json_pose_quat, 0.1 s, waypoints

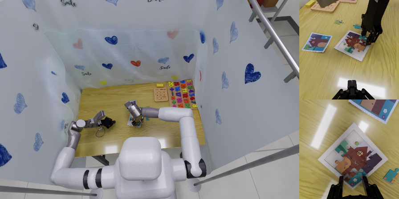R 420 39 24, 9 5 -99, 47 -88 0, 40. L 433 215 64, 22 -81 -54, -97 -26 -1, 0. Camera -107 -37 1302, 50 -3 -87, -9 -100 -2
{"right": {"position": [0.420, 0.039, 0.024], "rotation": [0.011, -0.969, -0.242, -0.050], "gripper": 0.040}, "left": {"position": [0.433, 0.215, 0.064], "rotation": [0.288, 0.696, -0.535, 0.381], "gripper": 0.000}}

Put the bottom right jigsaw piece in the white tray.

{"right": {"position": [0.422, 0.038, 0.022], "rotation": [0.012, -0.969, -0.241, -0.049], "gripper": 0.053}, "left": {"rotation": [0.290, 0.698, -0.535, 0.378]}}
